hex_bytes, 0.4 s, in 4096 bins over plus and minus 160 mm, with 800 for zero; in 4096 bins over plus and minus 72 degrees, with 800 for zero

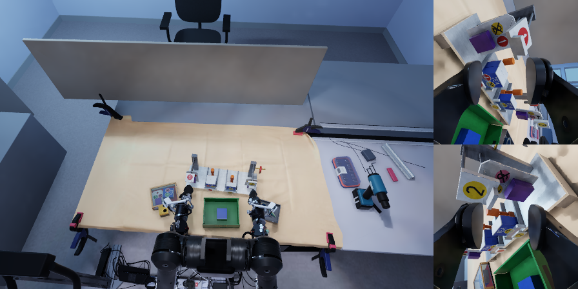R 194 1119 450, 1 28 96, 41 87 -26, 46. L -126 1091 461, 5 23 97, 33 -92 21, 47. Camera 1255, 1 83 55, 100 -1 0

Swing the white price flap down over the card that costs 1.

8008008008008008007A38187DCA317FE78989078D
